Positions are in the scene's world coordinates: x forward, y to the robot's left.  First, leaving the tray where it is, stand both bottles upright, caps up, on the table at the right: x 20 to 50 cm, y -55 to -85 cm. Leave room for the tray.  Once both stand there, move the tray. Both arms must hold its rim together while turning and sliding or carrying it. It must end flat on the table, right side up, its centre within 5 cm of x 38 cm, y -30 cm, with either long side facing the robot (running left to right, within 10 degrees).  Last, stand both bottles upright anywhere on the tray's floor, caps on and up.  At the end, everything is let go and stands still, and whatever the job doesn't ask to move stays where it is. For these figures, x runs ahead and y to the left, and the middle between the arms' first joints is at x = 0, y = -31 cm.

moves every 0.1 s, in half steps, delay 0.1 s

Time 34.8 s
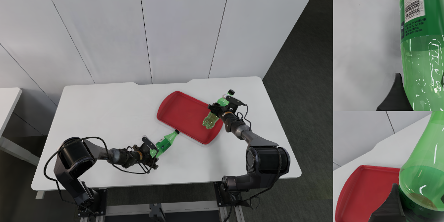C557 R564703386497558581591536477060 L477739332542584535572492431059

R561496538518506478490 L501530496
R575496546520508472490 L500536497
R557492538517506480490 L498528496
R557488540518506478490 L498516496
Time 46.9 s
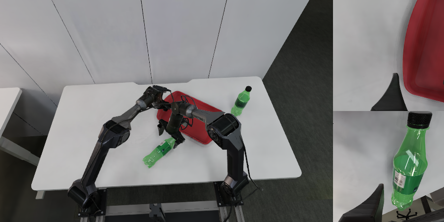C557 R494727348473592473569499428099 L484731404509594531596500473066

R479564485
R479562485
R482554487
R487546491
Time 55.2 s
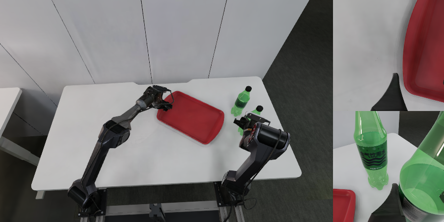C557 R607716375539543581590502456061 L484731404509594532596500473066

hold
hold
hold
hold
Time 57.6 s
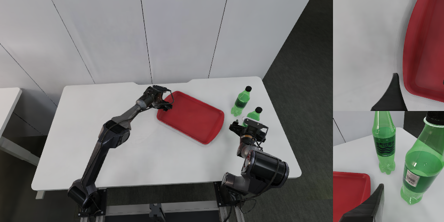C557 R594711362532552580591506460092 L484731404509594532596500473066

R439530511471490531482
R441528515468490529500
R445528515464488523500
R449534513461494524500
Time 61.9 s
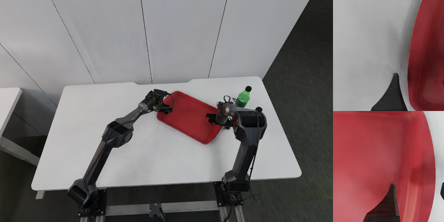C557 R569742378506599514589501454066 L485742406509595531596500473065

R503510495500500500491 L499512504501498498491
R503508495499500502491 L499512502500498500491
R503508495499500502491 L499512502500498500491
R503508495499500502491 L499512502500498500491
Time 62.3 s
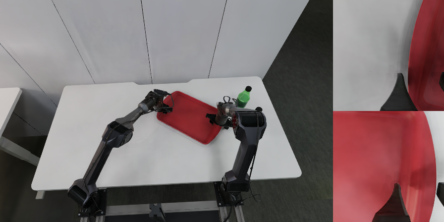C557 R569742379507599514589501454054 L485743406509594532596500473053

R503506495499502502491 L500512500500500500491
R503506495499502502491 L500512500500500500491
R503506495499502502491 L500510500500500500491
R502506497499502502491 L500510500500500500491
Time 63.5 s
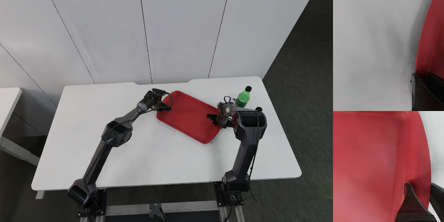C557 R570743378507599514588500453026 L482743408508594533597501474010

R497506498499500502505 L518510488497502498495
R497506498 L519510487497502498495
R497506498 L520512485
R497506498 L524512483
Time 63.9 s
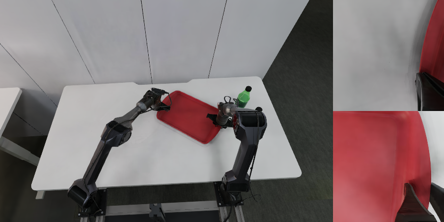C557 R570743378507599514588500453026 L481742409507594534597502475000

R497506498 L524512483
R497506498 L524512483
R497506498 L524512483
R497506498 L524512483
R497506498 L524512483
R497506498 L524512483
R497504498 L523512485
R497504498 L523512485
R497504498 L520510485
R497504498 L520510485
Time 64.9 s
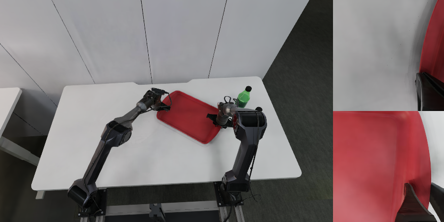C557 R570743378507599514588500453026 L481742409507594534597502475000

R497504498 L520510485
R498504499 L520510485
R498504499 L520510485
R498504499 L520510485
R498504499 L520510485
R498504499 L519510487
R497504498 L519510487
R497504498 L519510487
R498504499 L519510487
R498504499 L519510487
R498504499 L519510487
R498504499 L519510487
R498504499 L519510487
R498504499 L519510487
R498504499 L514496490
R497504498 L508482496
R497504498 L509484494498504499540
R497504498 L509486494498504499540
R497504498 L502486501501502498540
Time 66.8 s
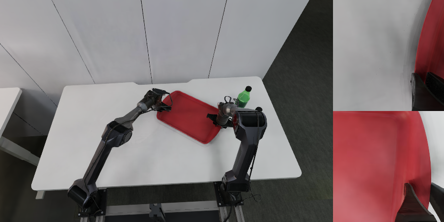C557 R570743378507599514589500454026 L484742407509594532597500474023

R497504498 L481484513502500501526
R497504498 L465484522503498502513
R497504498 L461484524504496505500
R497504498 L460484526504496505500
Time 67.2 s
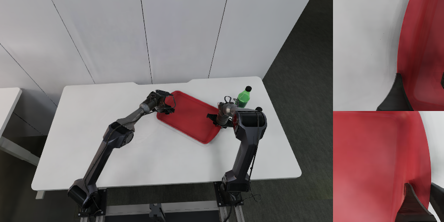C557 R570743378507599514589500454026 L488742405512595530596497471059

R497504498 L460484526504496505500
R497504498 L458484524504496505500
R497504498 L460494526504496505500
R497504498 L461500524504496505500
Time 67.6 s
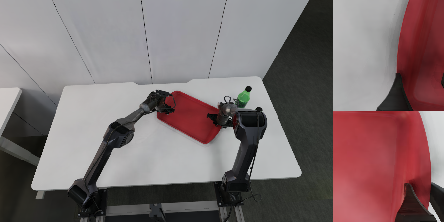C557 R570743378507599514589500454026 L488742405512595530596497471059

R497502498 L464506523504496505500
R498502499 L464508523504494505500
R498502499 L464514523504496505500
R498502499 L464520523505496503500
R498502499 L465524522504496505500
R500502497 L463526521501496506500
R500502497 L461526517501496506500
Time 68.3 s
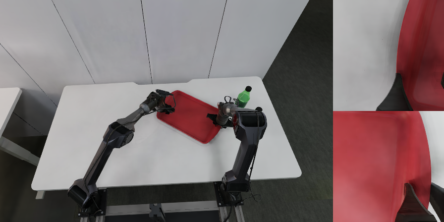C557 R570743379507599514588501453026 L489742406512594533596497471059

R500502497 L461526514498496506500
R500504497 L461526514498496506500
R500502497 L459526513498496506500
R500502497 L459526513498496506500
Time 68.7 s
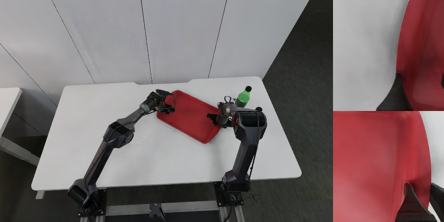C557 R570743379507599514588501453026 L489742406513593533596497471059

R500502497 L459526513498496506500
R500502497 L459526513498496506500
R500502497 L459526513498494506500
R500502497 L459526513498496506500
R500502497 L459526513498496506500
R500502497 L459526513498496506500
R500502497 L459526513498496506500
R500502497 L459526513498494506500
R500502497 L500500500500500500500
R500502497
R500502497 L494502501
R500502497 L484502508
R500502497 L471498516
R500502497 L467492523503494502500
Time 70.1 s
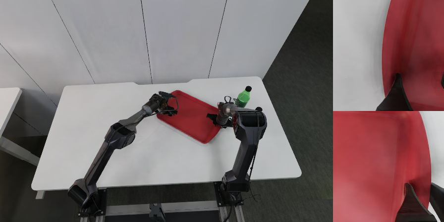C557 R570743379507599514588501453026 L493744403514594531595496469060

R500502497 L467488526505494503500
R501502496 L467486526505494503500
R500502497 L467486526505496503500
R500502497 L467486526505496503500
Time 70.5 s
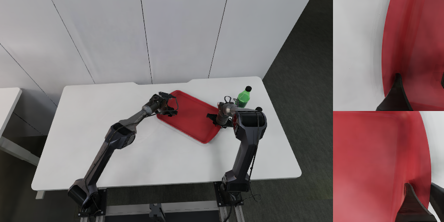C557 R570743379507599514588501453026 L493745403514594531595496469060

R500502497 L467484526505496503500
R500502497 L474486523504496501500
R500502497 L488486514504498501500
R500502497 L495486511503500500500
R500502497 L491486513
R501502496 L482484519
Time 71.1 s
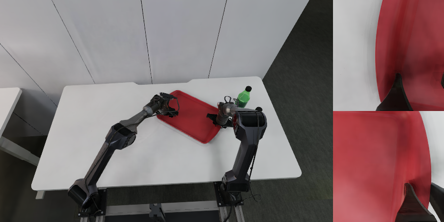C557 R570743379507599514588501453026 L495745401515594530595495468060

R500502497 L473482525505496503500
R500502497 L469482527505496503500
L469482527505496503500
R500502497 L468484524505496503500
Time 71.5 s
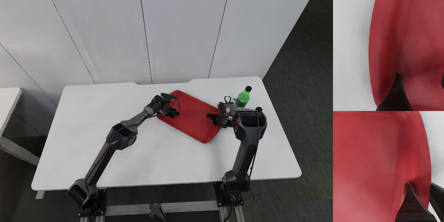C557 R570743379507599514588501453026 L496745401516594530594494468060

R500502497 L468484524505496503500
R501502496 L467484523505496503500
R500502497 L468484524505496503500
R500502497 L467482526505496503500
R500502497 L469478527506496502500
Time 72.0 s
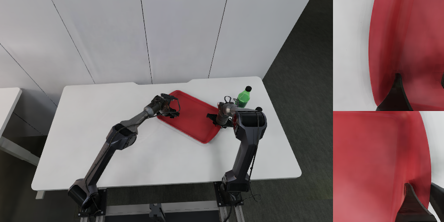C557 R570743379507599514588501453026 L496746400516594529594494468060

R501502496 L469478527506496502500
R501502496 L469478527506496502500
R500502497 L470476528506496502500
R500502497 L500500500500500500500
R501502496 L500500500
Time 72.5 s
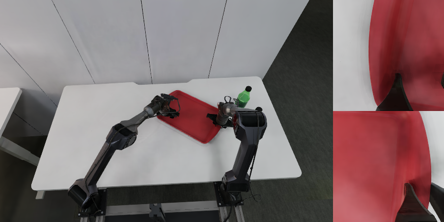C557 R570743379507599514588501453026 L496746400516594529594494468060

R501502496 L494498505
R500502497 L488496511
R500502497 L482494515
R501502496 L481494516
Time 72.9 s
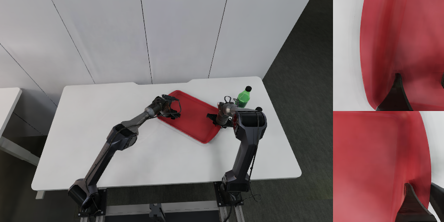C557 R570743379507599514589501453026 L498747399517595528594493467060

R501502496 L481492516
R501500498 L481492516
R500496500 L481492516
L481492516
L481492516
L481492516
L482494515
L485494511
L488494511
L488494511
L488494511
L486496510
L486498510
L486498510
L484498508
L485498507
L485498507
L484498508
L485498507
L485498507
L485498507
L484498508
L485498507
L488498506
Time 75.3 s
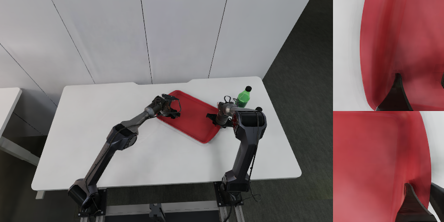C557 R570743379506599514588501453026 L497746400517594529594493467060

L489498505
L489498505
L489498505
L489498505
L489498505
L489498505
L489498505
L489498505
L489498505
L489498505
L492498504
L493498503
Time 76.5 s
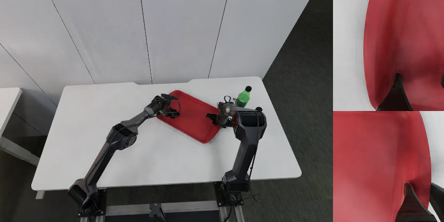C557 R570743379506599514588501453026 L497746400517594529595493468060

L496498499
hold
hold
L498496503
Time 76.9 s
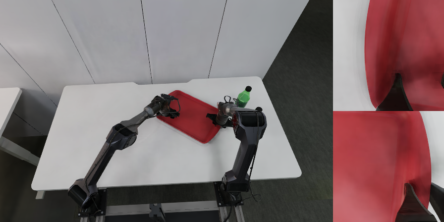C557 R570743379506599514588501453026 L496747400516595528595493468060

L498496503
L498496503
L499496502
L498496503
L498496503
L494468505503498502500
L488440506505496503500
L472430519507494505500
L459430530507494505500
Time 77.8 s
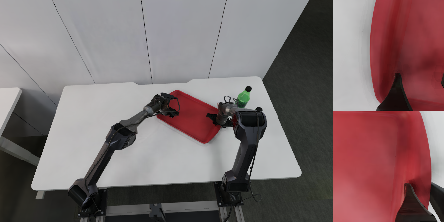C557 R570743379506599514588501453026 L495742400515594529595495468060

L447460536507492505500
L446484535505494506500
L452498530504496505500
L461504524504498505500
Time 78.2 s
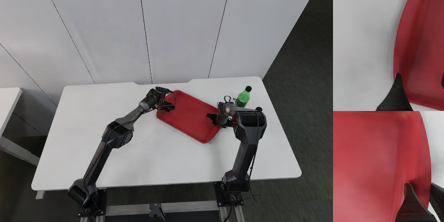C557 R570743379506599514588501453026 L487736406511594533596499473060

L477512515
L488516511
L494518508
L498522506
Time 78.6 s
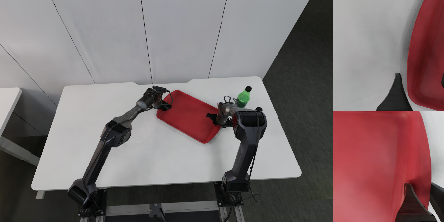C557 R570743379506599514588501453026 L483737408509594533596500473060

L499522504
L497524505
L497524505
L497520505
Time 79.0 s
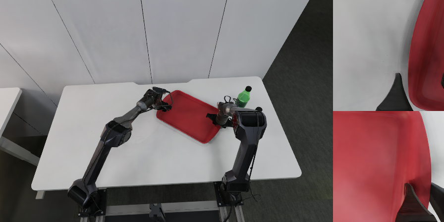C557 R570743379506599514588501453026 L483739408510594534596500473060

L497514505
L498510503
L498508503
L498508503
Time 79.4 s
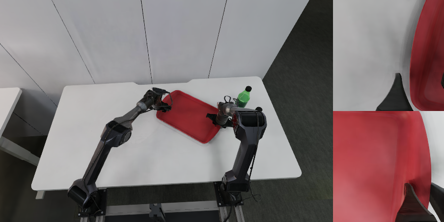C557 R570743379506599514588501453026 L483741408510594534596500473060

L499506504
L499506504
L499504504
L499506504
L499506504
L499506504
L499504504
L499504504
L499512504
L498518506
L498522506
L498526506
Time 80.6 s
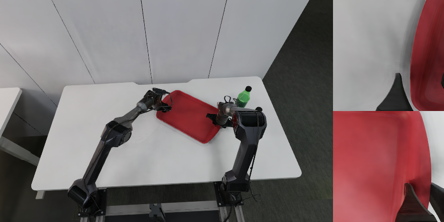C557 R570743379506599514588501453026 L483742408510594534596500473060

L498520503
L498520503
L498520503
L499518504
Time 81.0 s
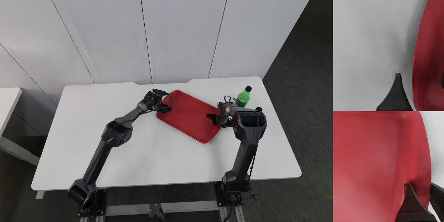C557 R570743379506599514588501453026 L483744408510594534596500473060

L498514503
L498510503500500500495
L498508503501500498495
L499506504501500498492
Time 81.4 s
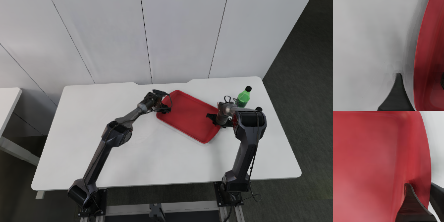C557 R570743379506599514588501453026 L483745408510594534596500473057

L499506504501500498492
L500504503503500500492
L502504504503500500492
L502502504501500498492
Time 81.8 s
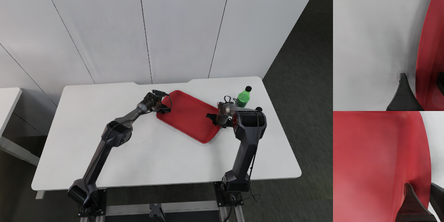C557 R570743379506599514588501453026 L482746408509594534596500473045

L502498504501500498492
L502498504503500500492
L502498504501500498492
L502498504501500498492
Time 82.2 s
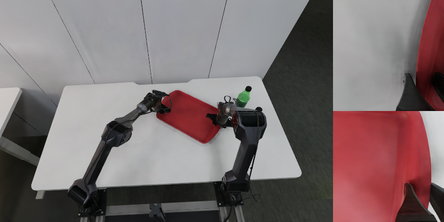C557 R570743379506599514588501453026 L482746408509594534596500473033

L502498504503500500492
L502498504503500500492
L501500506501500498493
L498500506502500501495
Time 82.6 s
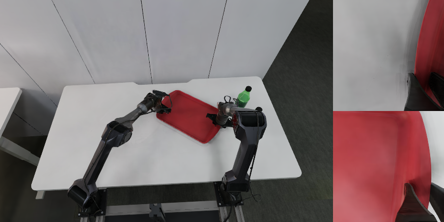C557 R569743379506599514588501453026 L483746408510594534596500473023

L498498506502500501495
L499500504500500500495
L499500504502500501506
L499498504
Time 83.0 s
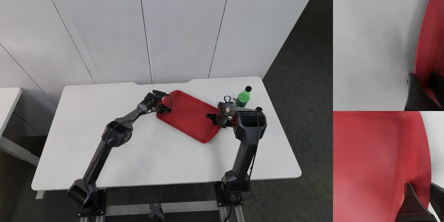C557 R569743379506599514588501453026 L483746408510594534596500473023

L499498504
L499500504
L499500504
L499500504
L499500504
L499498504
L499498504
L499500504
L499500504
L499498504
L499498504
R492498501500496500500 L485496490502496501500
R482496502500490500500 L471494475502490501500
R469498503500484500500 L454496458502484501500
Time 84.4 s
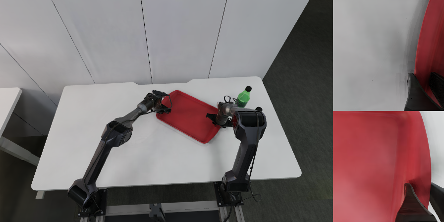C557 R568743379506599514589501455026 L481746406509594534597500475023

R460498504500482500500 L444496448502482501500
R464498506502484501500 L449496454502484501500
R460498508502482501500 L446496455503482500500
R456498510502480501500 L442496450503480500500
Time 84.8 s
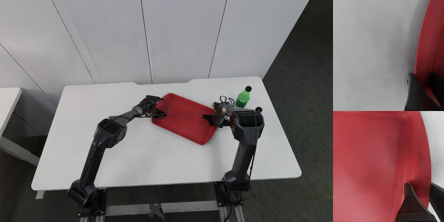C557 R563743379505599514593500464026 L474746398505594534599500484023

R460498511502482501500 L447496458503482500500
R458498512502482501500 L445496456503482500500
R452498513502480501500 L441496451504480501500
R456498510502482501500 L446496455503482500500
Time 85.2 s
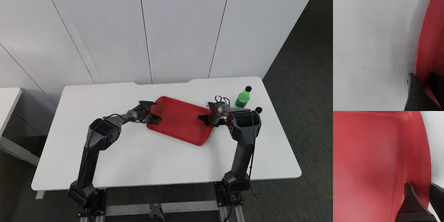C557 R557742379503599514596501474026 L466746389502594534600500495023

R453498511502482501500 L446496452502482501500
R449498510502480501500 L442498447502480501500
R453498511503480500500 L447498450502480501500
R449498513503480500500 L446498448502480501500
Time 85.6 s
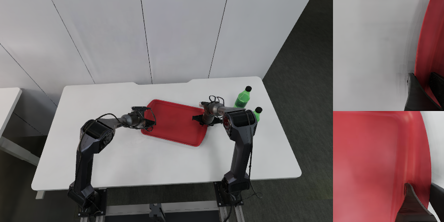C557 R549742380501599515599501484026 L457745380498594535600500506023

R445498512500478500500 L444498441502478501500
R450500511500480500500 L448500446500480500500
R446500511500480500500 L449500444500478500500
R447500509500480500500 L450498445500480500500
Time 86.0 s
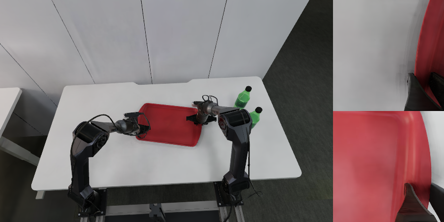C557 R541742382500599515600501496026 L450745371494593535599500517023

R449500510502480501500 L452498447502480501500
R463500508502486501500 L467498464502486501500
R469500510502488501500 L472498470500486503500
R470500508503488500500 L474498472499488502500
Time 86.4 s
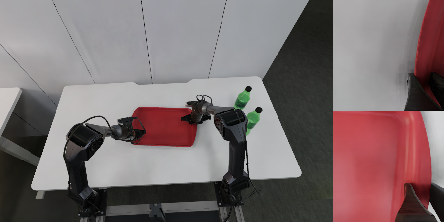C557 R533742383498599514600501505026 L444745364491593535597500526023

R471500506501488498500 L473498469499488502500
R474500506500490500500 L475498473499488502500
R478500507502490501500 L480498476499490502500
R484500506502492501500 L482498480499492502500
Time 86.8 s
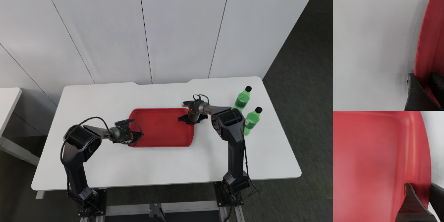C557 R529742383497599514600501510026 L441745360489593535595500530023

R482500505502492501500 L482500480499492502500
R481500506503492500500 L482500480500492503500
R481500506503492500500 L482500480500492503500
R485500507500494500500 L484500484499494502500
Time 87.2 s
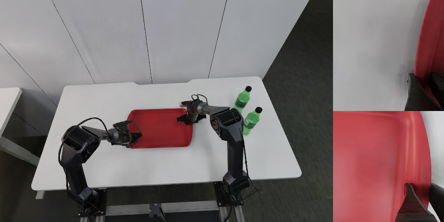C557 R527742383497599514599501513026 L439745358488593534594499533023

R491498506 L488500489
R495498504 L491500491
R496500502502496501526 L491500491499496502526
R495500504502498501526 L491500491499496502526
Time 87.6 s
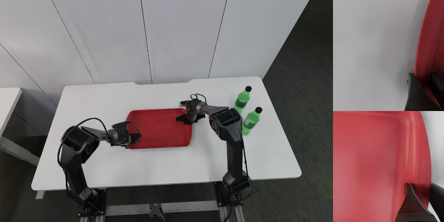C557 R526742384497599514599501514031 L439745357488593534594499535028

R495500504502498501515 L491500491498498503515
R495500504 L491500491
R494500505 L491502491
R494500505 L491502491
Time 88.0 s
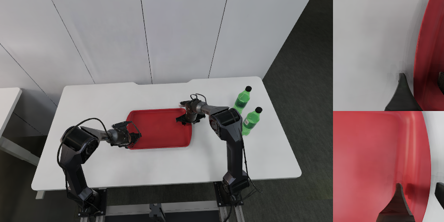C557 R526742383497599513599501515050 L438745358488593535594499534048

R494500505 L491502491
R494500505 L491502491
R494500505 L491502491
R494500505 L491502491
R494500505 L491502491
R495500504 L492502490
R495500504 L493502493
R497500505 L495500494
R497500505 L496500495
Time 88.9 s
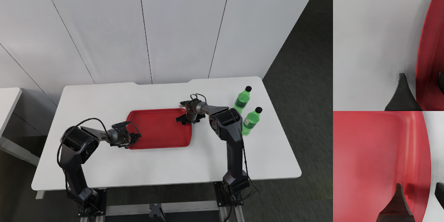C557 R526742383497599513599501515050 L438745357487593534594500535048

R498500503 L498500496
L498502496
L498502496
L498502496
L496502495
L497502498
